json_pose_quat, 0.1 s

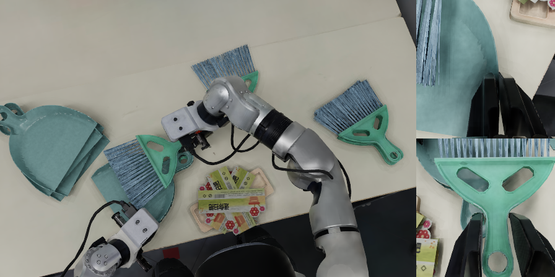R 325 42 74, -21 61 -76, 95 30 -2, 25. L 179 130 30, 33 -58 -74, -87 -49 0, 3. Camera 88 38 937, 26 -6 -96, -23 -97 0
{"right": {"position": [0.325, 0.042, 0.074], "rotation": [0.284, -0.557, -0.756, -0.196], "gripper": 0.025}, "left": {"position": [0.179, 0.130, 0.030], "rotation": [0.181, 0.807, -0.469, 0.310], "gripper": 0.003}}

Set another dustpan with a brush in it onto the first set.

{"right": {"position": [0.322, 0.050, 0.071], "rotation": [0.283, -0.530, -0.778, -0.182], "gripper": 0.007}, "left": {"rotation": [0.182, 0.807, -0.469, 0.309], "gripper": 0.000}}
